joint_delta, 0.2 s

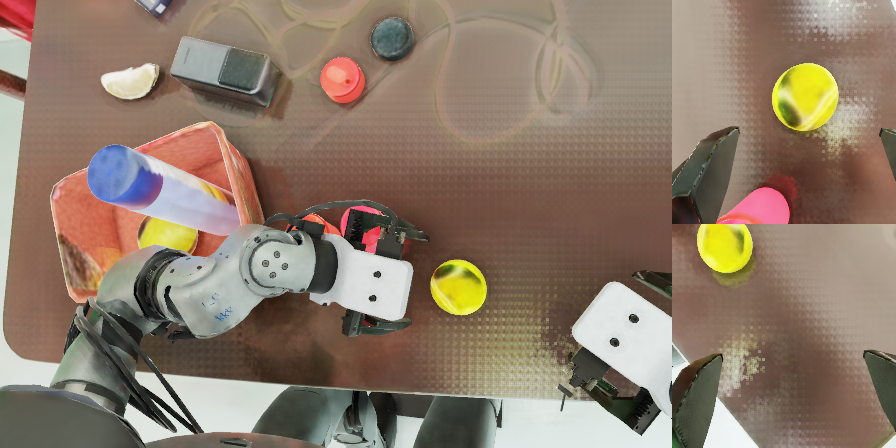R joints 36 -65 -54 -28 29 27 74, 168 -276 133, 37 42 -83, 81 -57 8, 81. L joints -69 20 -50 -29 -21 80 -42, 195 -96 90, -3 -64 -77, -98 19 -12, 80. Camera 164 -193 695, 13 28 -95, 7 -96 -27

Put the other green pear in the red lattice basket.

R509497499502507497493501 L479475477543499515493502
